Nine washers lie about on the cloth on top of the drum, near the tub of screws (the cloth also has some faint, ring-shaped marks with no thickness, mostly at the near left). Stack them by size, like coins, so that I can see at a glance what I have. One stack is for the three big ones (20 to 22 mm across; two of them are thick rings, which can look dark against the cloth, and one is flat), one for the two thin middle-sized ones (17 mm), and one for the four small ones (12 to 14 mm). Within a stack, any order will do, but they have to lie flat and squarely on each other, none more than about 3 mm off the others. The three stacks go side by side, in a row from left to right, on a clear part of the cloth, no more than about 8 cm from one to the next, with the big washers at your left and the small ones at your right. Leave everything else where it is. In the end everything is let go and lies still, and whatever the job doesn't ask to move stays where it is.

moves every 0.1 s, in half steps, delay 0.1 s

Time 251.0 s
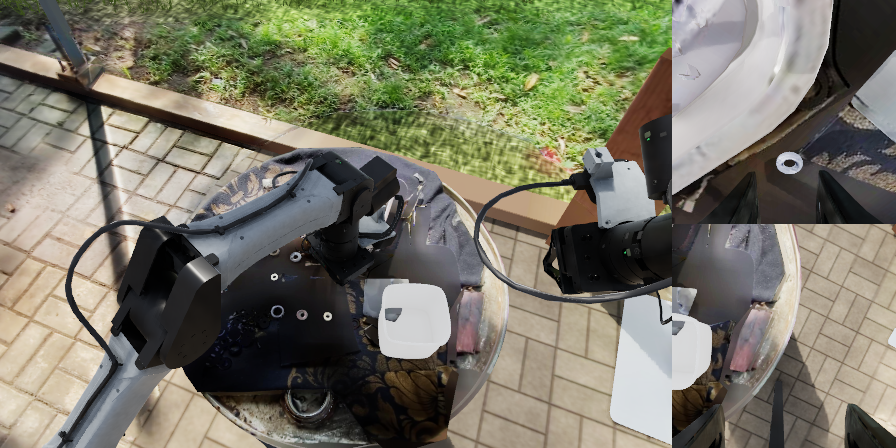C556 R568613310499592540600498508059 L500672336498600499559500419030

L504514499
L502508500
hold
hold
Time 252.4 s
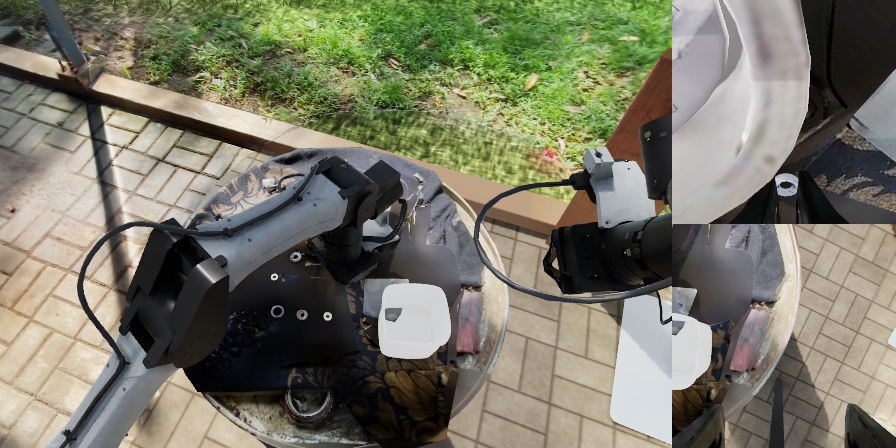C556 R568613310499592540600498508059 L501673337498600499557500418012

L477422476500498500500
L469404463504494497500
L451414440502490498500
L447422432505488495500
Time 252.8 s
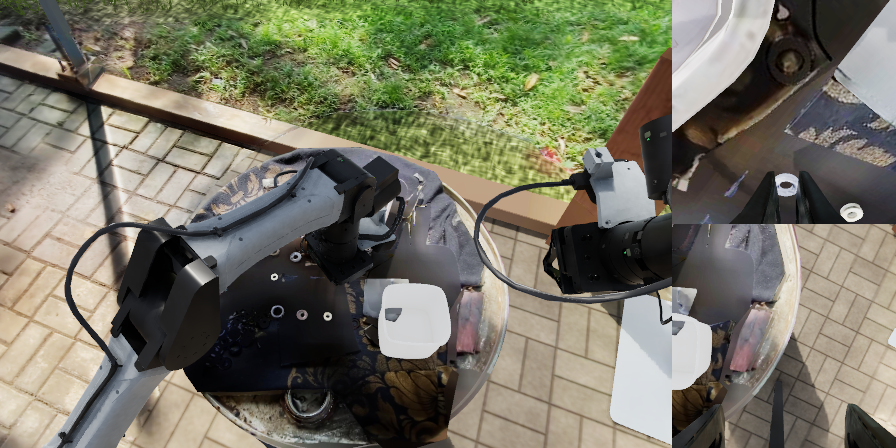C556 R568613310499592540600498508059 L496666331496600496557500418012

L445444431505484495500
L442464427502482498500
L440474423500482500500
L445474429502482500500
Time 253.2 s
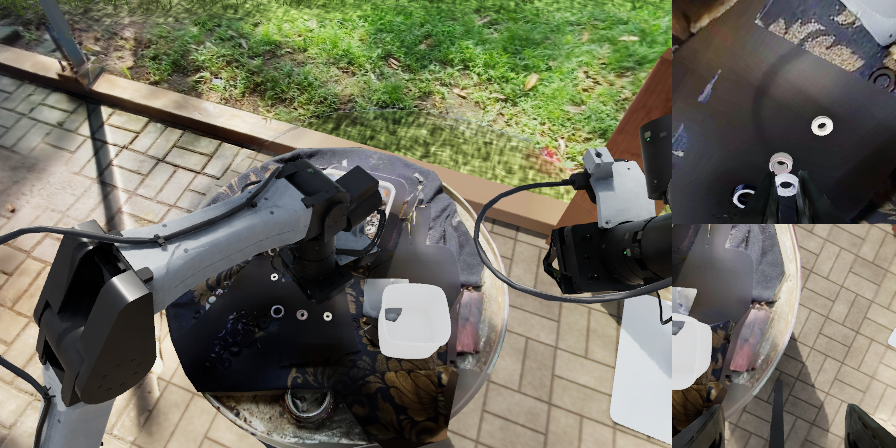C556 R568613310499592540600498508059 L488662320496600497562500421012

L478490455504488497500
L505504483503492495500
L511514494502494498500
L507520495
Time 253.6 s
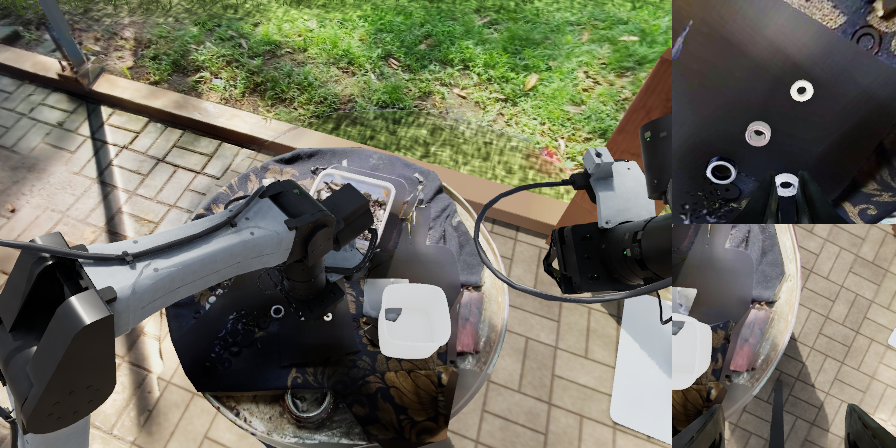C556 R568613310499592540600498508059 L488661316499600500563500423012

L508528497497496505500
L508526499497496505500
L511518504
L512508508
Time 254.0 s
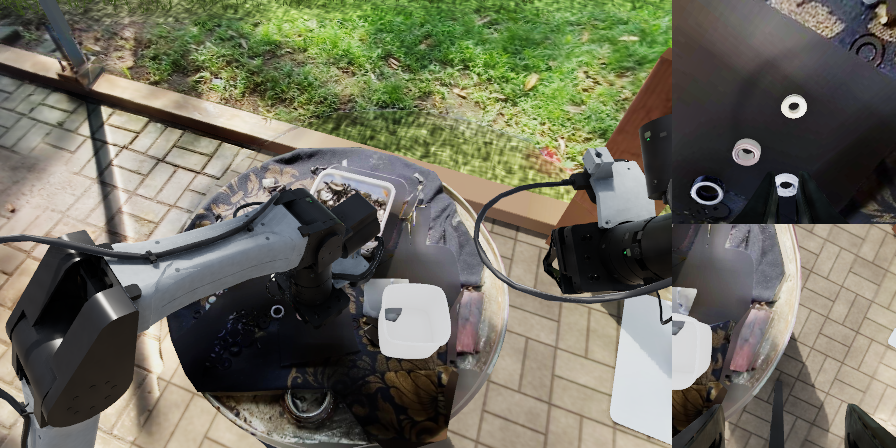C556 R568613310499592540600498508059 L489666316497600498563500422012

L511504506
L509508505
L509510505
L509510505
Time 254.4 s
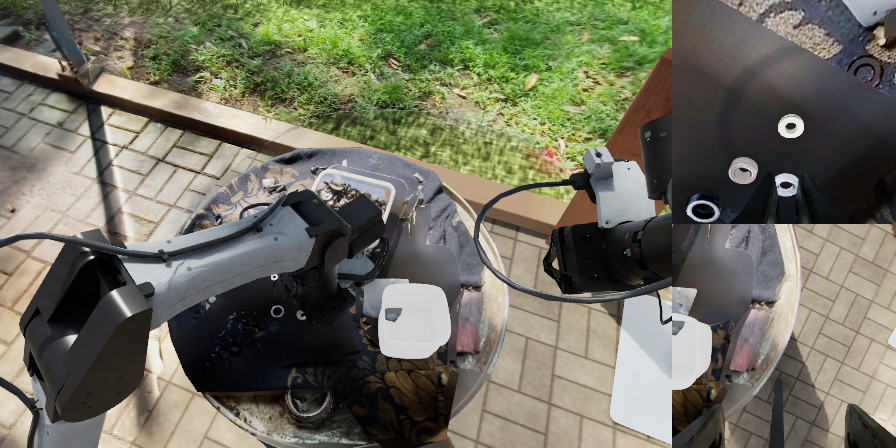C556 R568613310499592540600498508059 L491668317497600498563500422012

L505506503
L503500504
hold
L500496502
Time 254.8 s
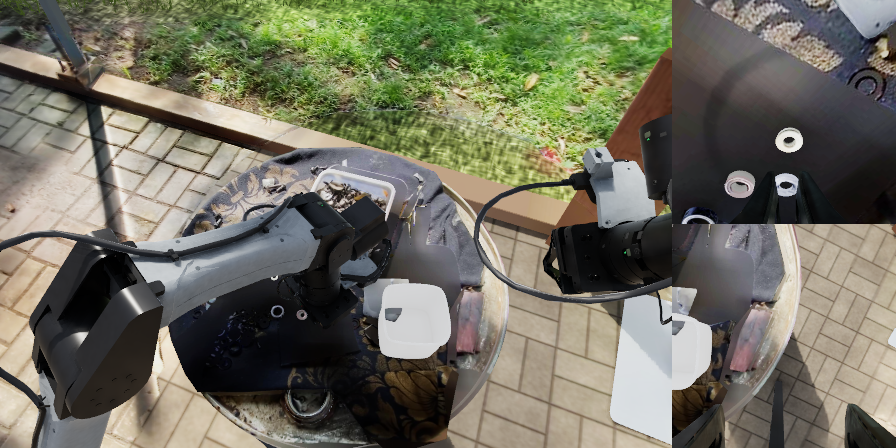C556 R568613310499592540600498508059 L492669317497600498563500422012

hold
hold
L505504503
L507508505
L509512505
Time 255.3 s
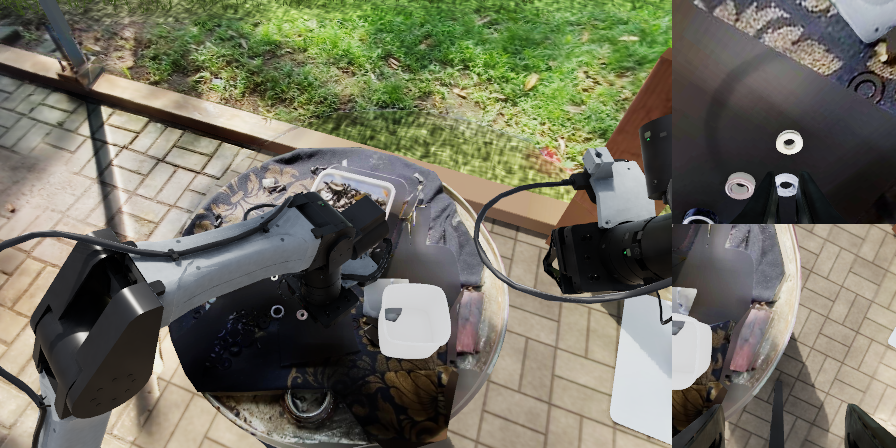C556 R568613310499592540600498508059 L493669318498600499564500423012

L509514503
L509512505
L509512505
L507508505
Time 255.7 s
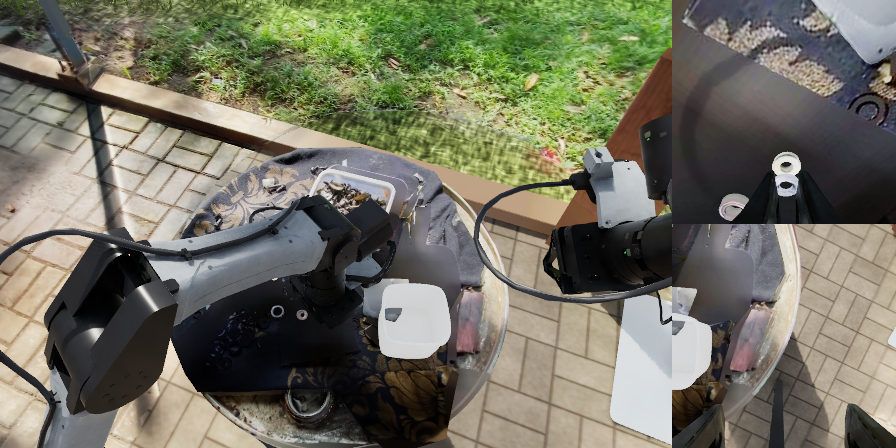C556 R568613310499592540600498508059 L494672318497600498564500423012

L504502501
hold
hold
hold
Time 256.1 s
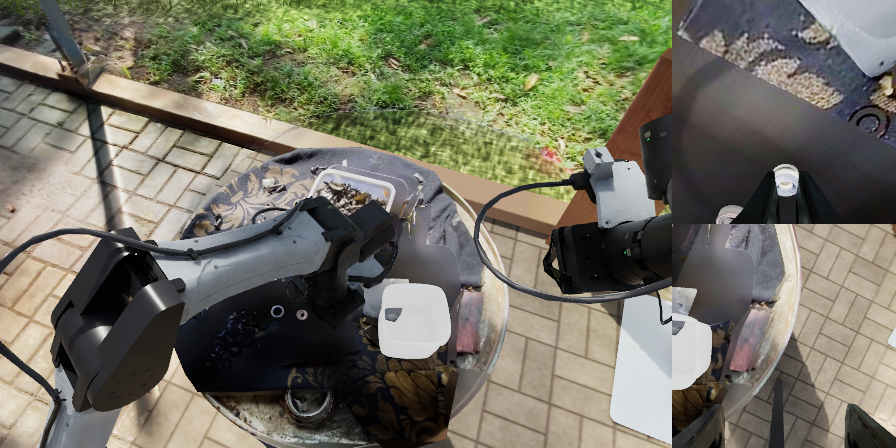C556 R568613310499592540600498508059 L495672318497600498564500423012

hold
L500498500500500500516
L500498500500500500516
L498498500500500500510
hold
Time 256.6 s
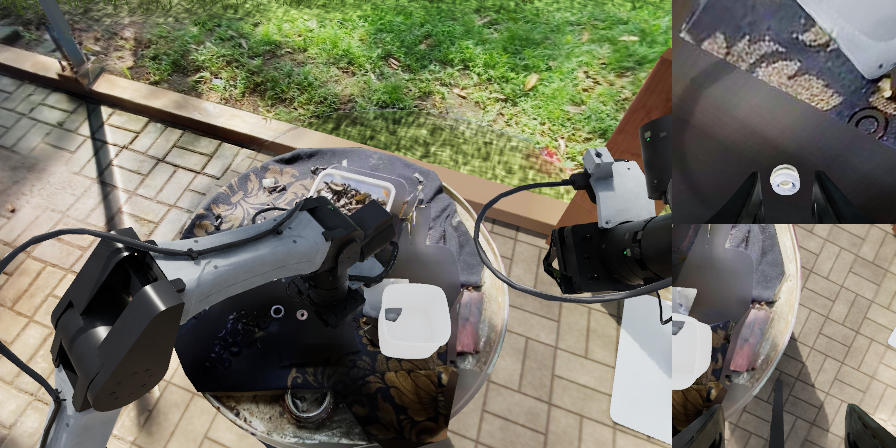C556 R568613310499592540600498508059 L495672318498600499564500423027

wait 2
L496472499
L495444497
L473422507502494498505
L455412520505488495505
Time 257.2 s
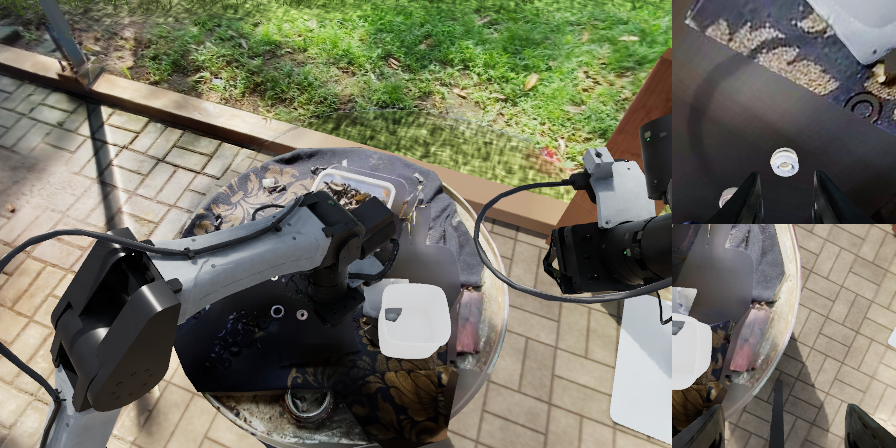C556 R568613310499592540600498508059 L494669318495600497564500423029

L436432530505482493500
L425454546507474493500
L414486540503474495500
L412506532502474500500
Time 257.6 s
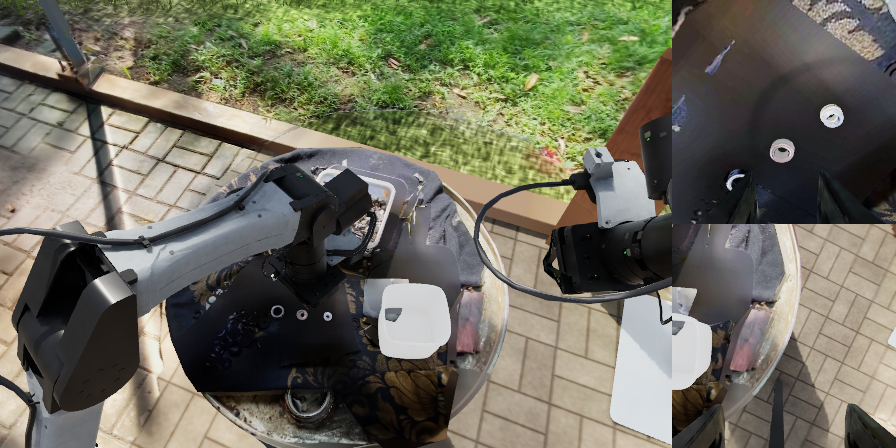C556 R568613310499592540600498508059 L484662324498600498573500431031

L412510528500474500500
L414502532502476498500
L417502535504474497500
L423504534504476497500
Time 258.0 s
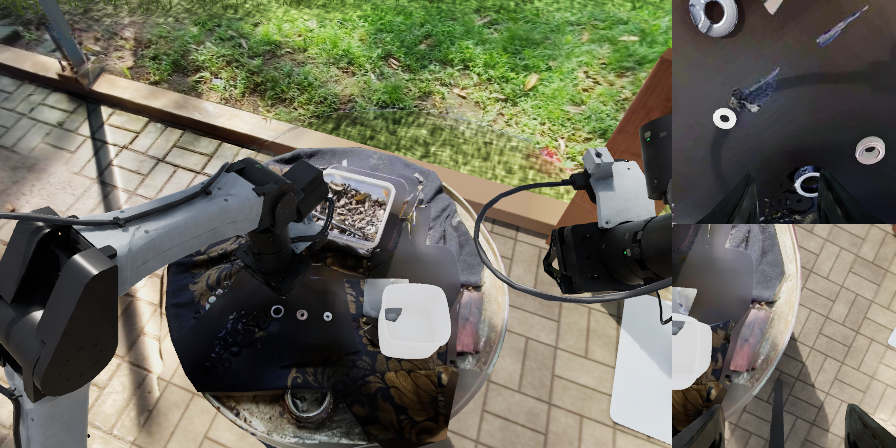C556 R568613310499592540600498508059 L471667330497600497582500442031

L436504526502480500500
L472506515502492500500
L501508508502502500500
L515512503500506500500
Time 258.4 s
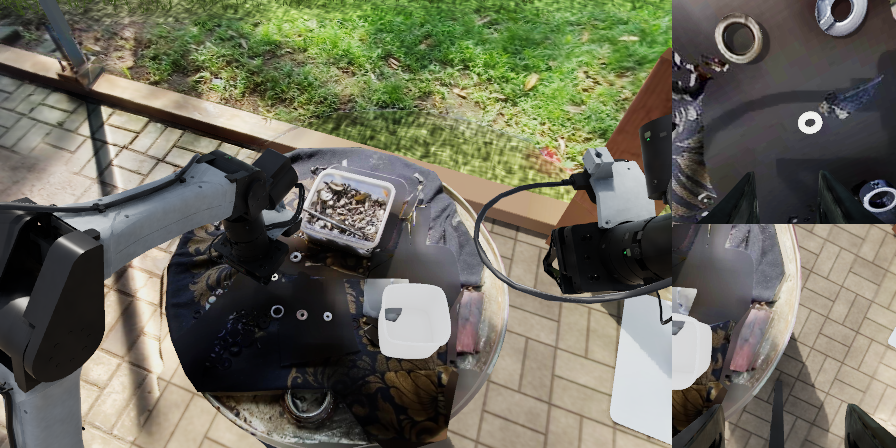C556 R568613310499592540600498508059 L465668335498600498586500449031

L519516503500508500500
L521518504500508500500
L517514505
L514512508
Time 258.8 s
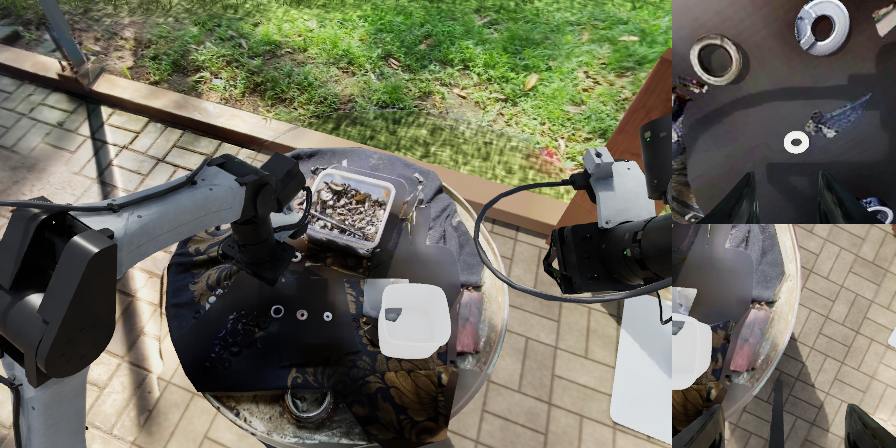C556 R568613310499592540600498508059 L468671335498600498585500447031

L512512508
L511514506
L511516506
L509512505
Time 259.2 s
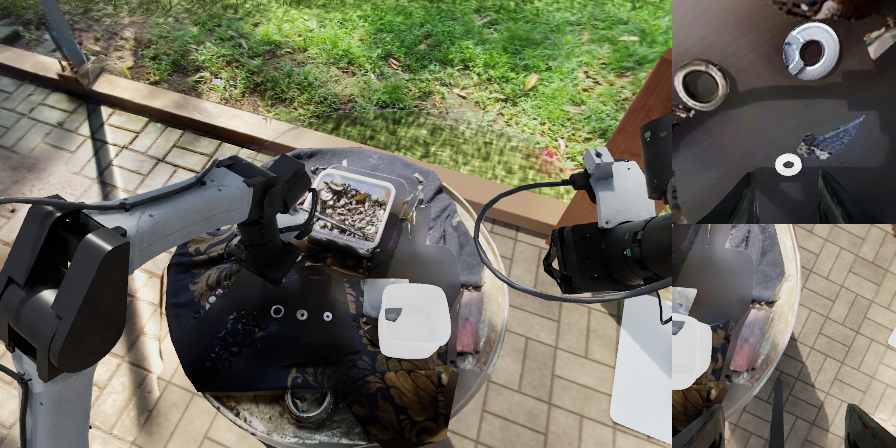C556 R568613310499592540600498508059 L470673336498600498584500446031

L505506503
L502502502
hold
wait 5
L500504502500502500490
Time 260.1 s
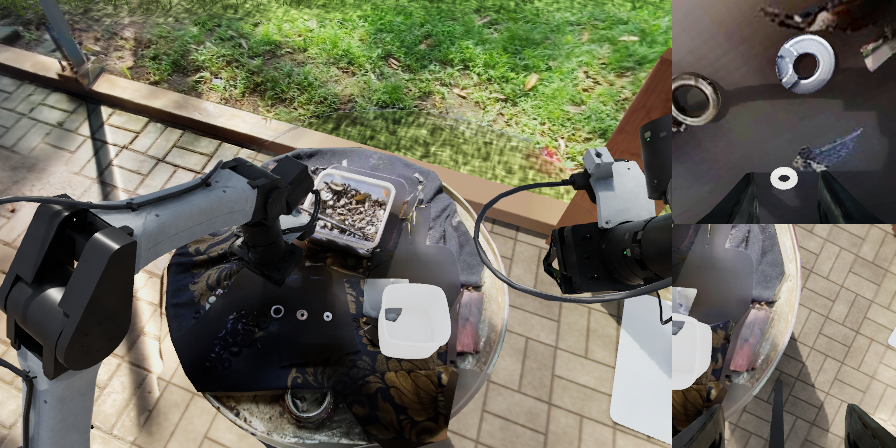C556 R568613310499592540600498508059 L470674336498600498584500446031

L500506502498502500490
L500506502498502500481
L500504500498502500486
L497504496498502500495
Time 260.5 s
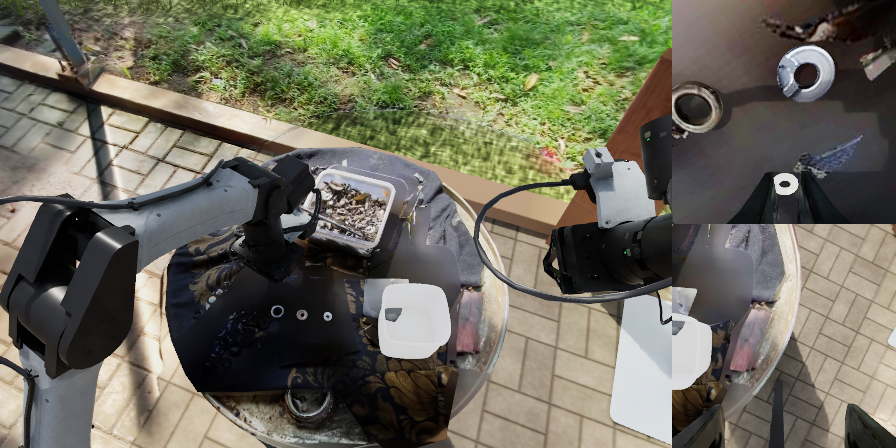C556 R568613310499592540600498508059 L471674337498600499584501446011

L497504496
L497506496
L497504496
L495476495
L494448491
L508422474500508500500
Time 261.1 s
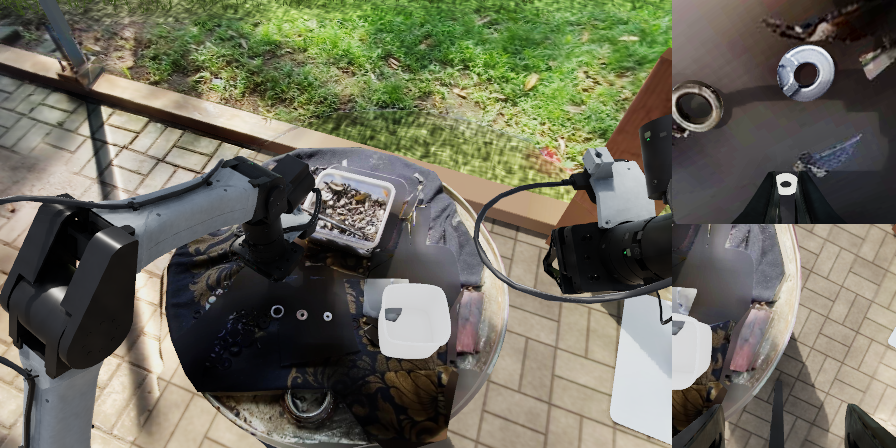C556 R568613310499592540600498508059 L470672336497600497584501446011

L521402460504514497500
L538416442507520495500
L548434439511526492500
L545458431507526495500
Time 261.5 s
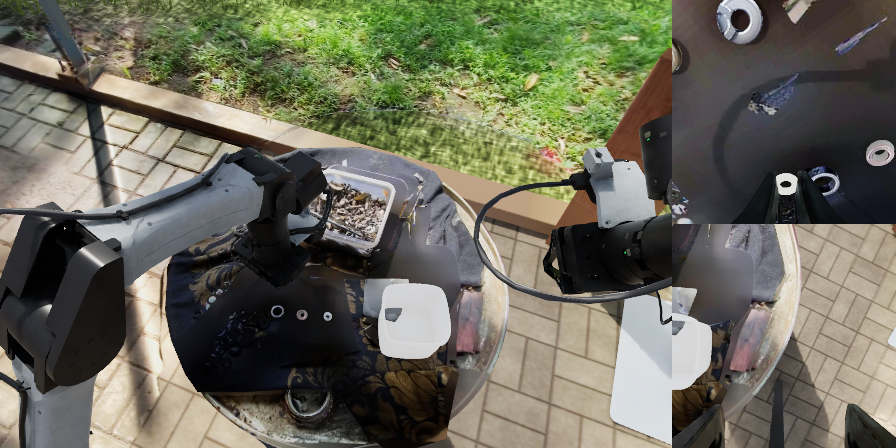C556 R568613310499592540600498508059 L476663328497600498578501438011

L537482422502526498500
L534492427502526500500
L529490434502524498500
L515484457502516498500
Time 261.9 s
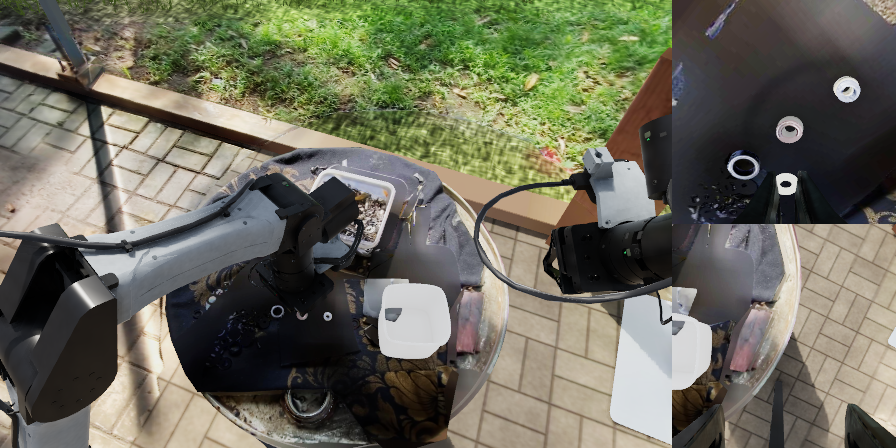C556 R568613310499592540600498508059 L485663317496600498568501427011

L513490483502508498500
L512498500
L518504507504504497500
L522506508
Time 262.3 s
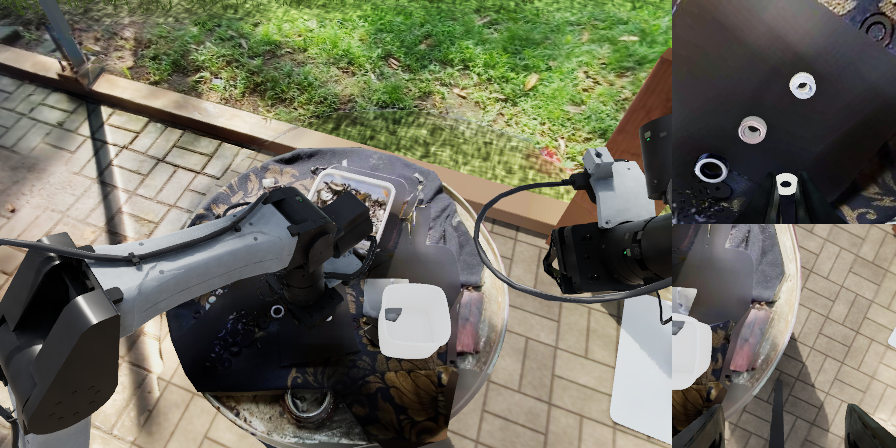C556 R568613310499592540600498508059 L487663315498600499566501425011

L518512507
L511514506
L509512506
L509510506
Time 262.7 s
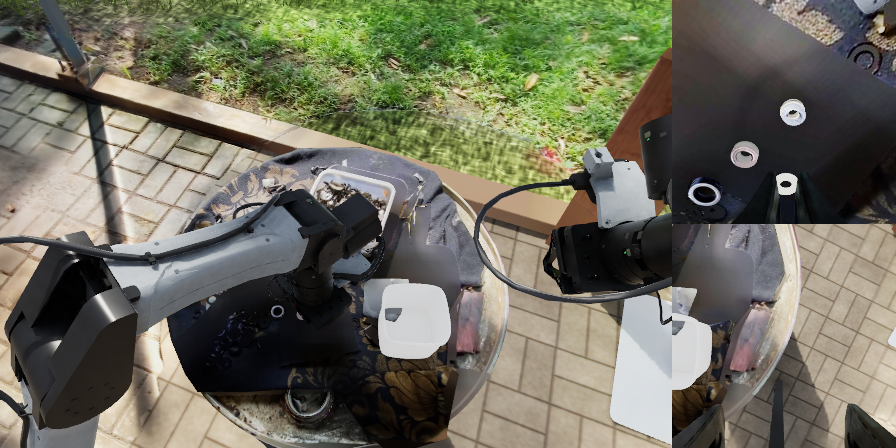C556 R568613310499592540600498508059 L490666316498600499565501424011

L511510506
L511512506
L507510503
L502504502
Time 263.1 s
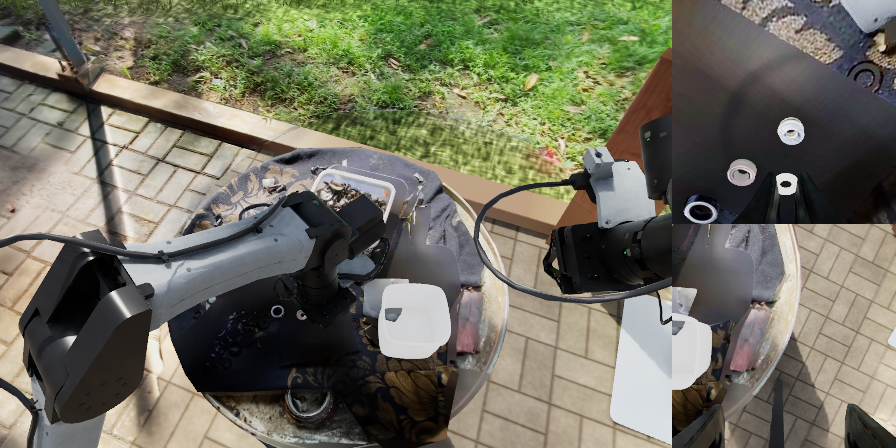C556 R568613310499592540600498508059 L492668317498600499565501424011

hold
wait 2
L507506503
L509510505
L511514504
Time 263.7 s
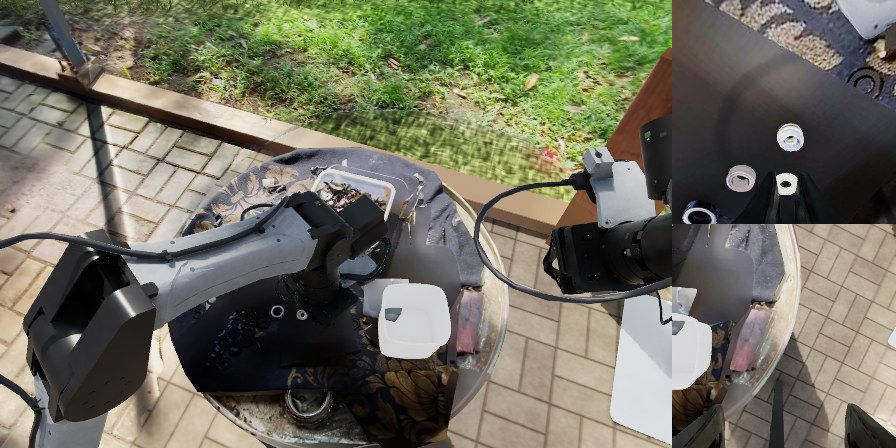C556 R568613310499592540600498508059 L493668317498600499565501424011

L509516505
L511514504
L509514505
L507510503
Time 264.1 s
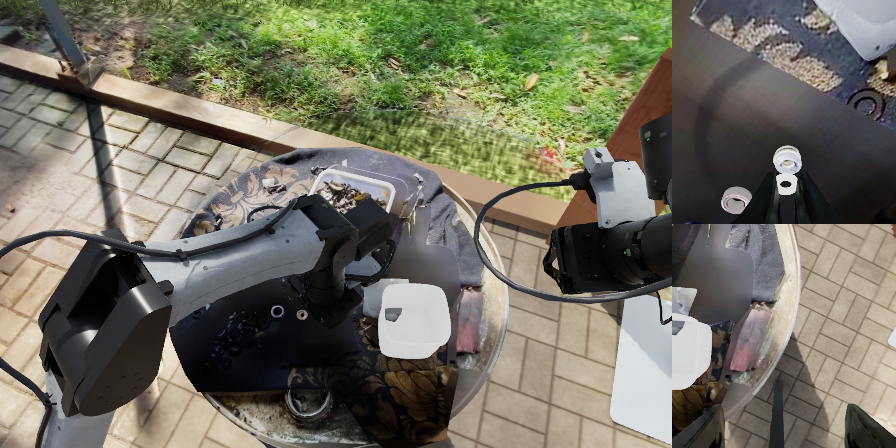C556 R568613310499592540600498508059 L494671318498600499564501423011

L504506501
hold
hold
hold
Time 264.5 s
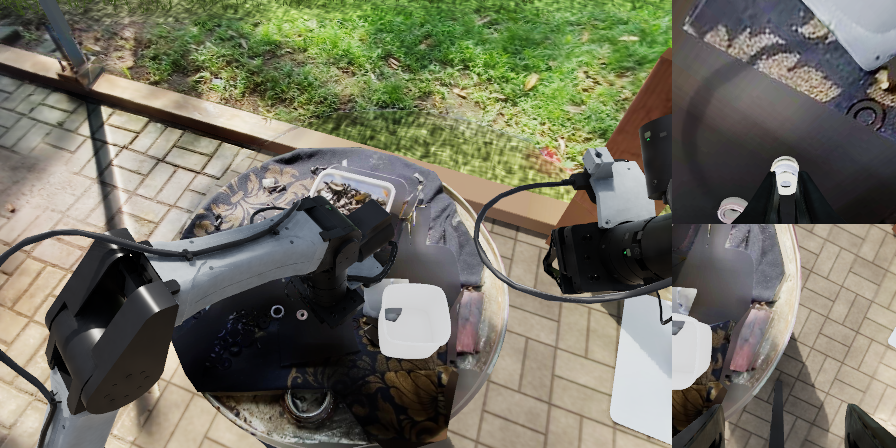C556 R568613310499592540600498508059 L495671318498600499564501423011

hold
L500502500500500500517
L500502500500500500517
L500500500498500500510
hold
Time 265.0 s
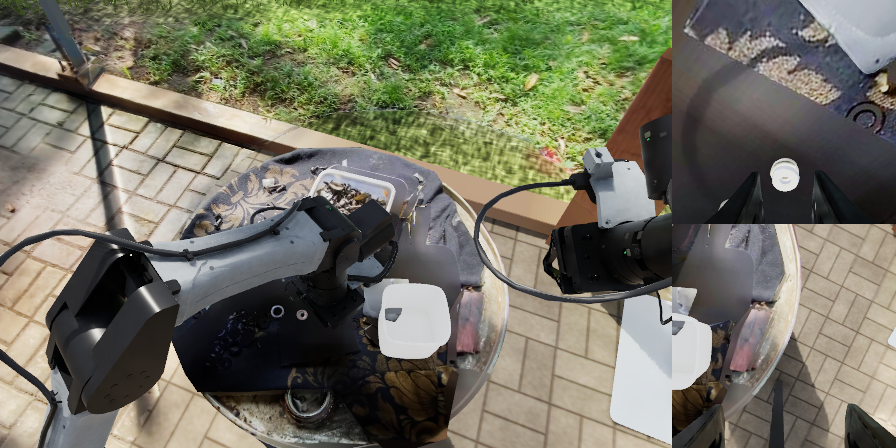C556 R568613310499592540600498508059 L495671318498600499564501424027

hold
L496500499
L493474497
L491448494
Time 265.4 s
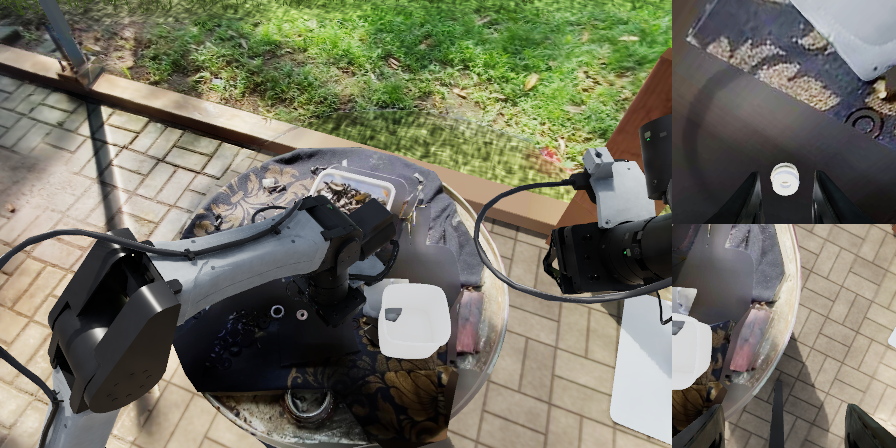C556 R568613310499592540600498508059 L495671319498600499564501423027

L475422510502496500513
L462402527504492497513
L447414546505488493506
L439428566508484490500
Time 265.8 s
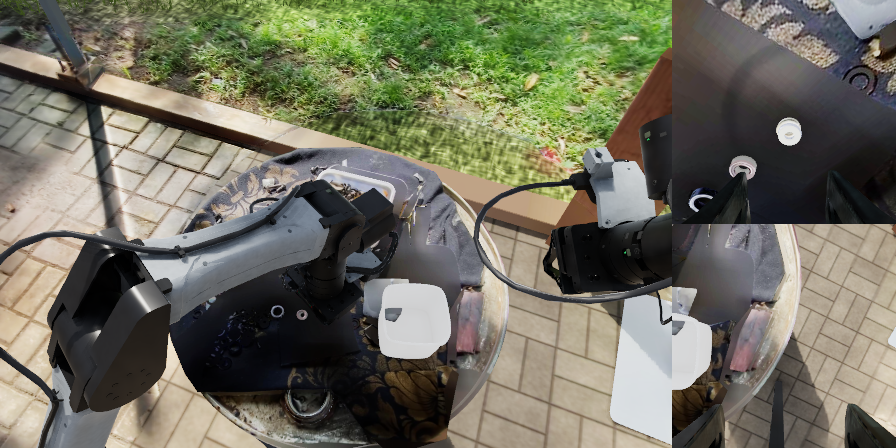C556 R568613310499592540600498508059 L491663320494600496567501426039

L432448565509486492500
L431460559507488495500
L431462555505488495500
L433460555505488495500
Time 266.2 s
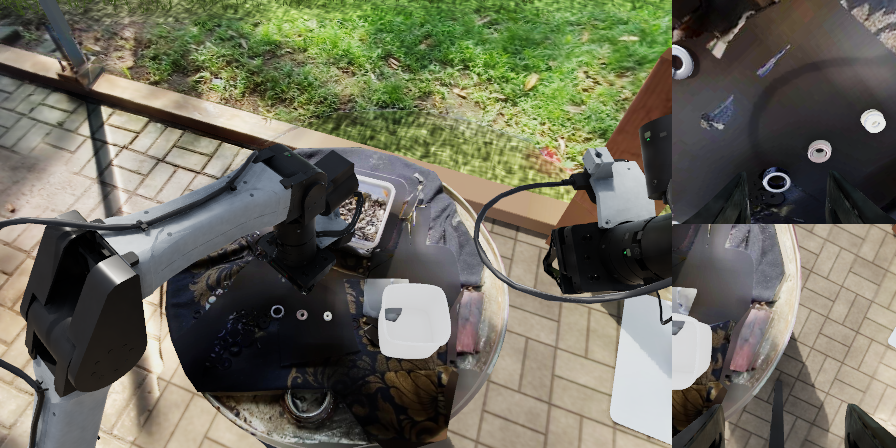C556 R568613310499592540600498508059 L480661330496600496574501433039

L433460559505488495500
L437464558507488495500
L440472551506490497500
L471490534502498498500
